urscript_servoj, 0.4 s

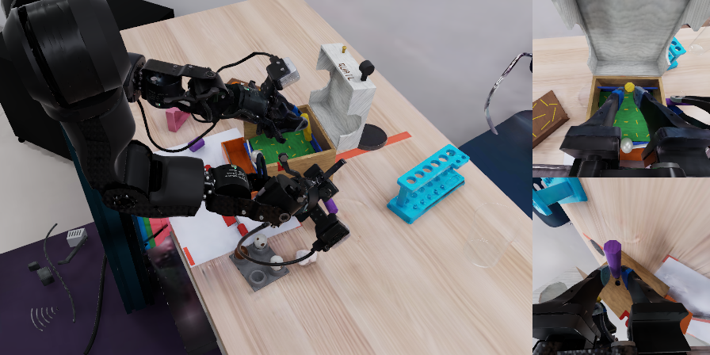R joints 8 -6 22 66 71 -25 -42, 344 -105 57, 65 43 -63, -72 9 -68, 16. L joints -7 0 38 79 -7 31 25, 358 4 130, 84 -9 -53, -11 -99 0, 14. Camera -18 -644 771, 29 62 -73, 91 -43 0
servoj([0.1396, -0.1089, 0.3780, 1.1435, 1.2346, -0.4279, -0.7280]) # right
rq_move(213) # right
servoj([-0.1204, -0.0023, 0.6556, 1.3799, -0.1172, 0.5475, 0.4408]) # left
rq_move(217) # left

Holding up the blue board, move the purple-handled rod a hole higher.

servoj([0.1363, -0.1257, 0.3356, 1.1419, 1.2563, -0.4312, -0.6819]) # right
rq_move(255) # right
servoj([-0.1453, 0.0003, 0.6497, 1.3613, -0.1253, 0.5387, 0.4722]) # left
rq_move(255) # left
